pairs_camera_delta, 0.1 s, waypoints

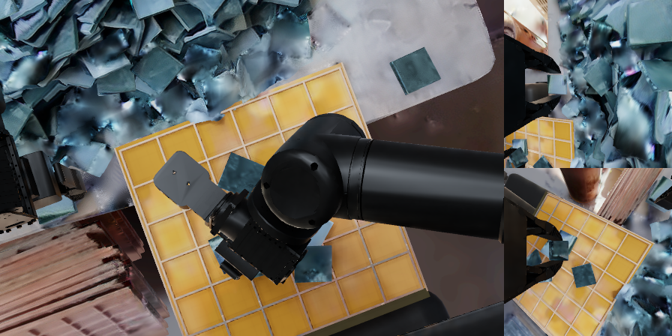R 1 96 994, -3 14 99, 62 -77 13, 46. L -257 40 991, 4 15 99, 94 -34 1, 54. Camera 1002, 0 -17 -99

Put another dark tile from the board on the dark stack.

R: position x=+2 y=-4 z=-15 rotation rx=-0.2 ry=+0.0 rz=+0.2 grip=-5 | L: position x=+7 y=-1 z=-12 rotation rx=-0.1 ry=-0.1 rz=+0.3 grip=+5
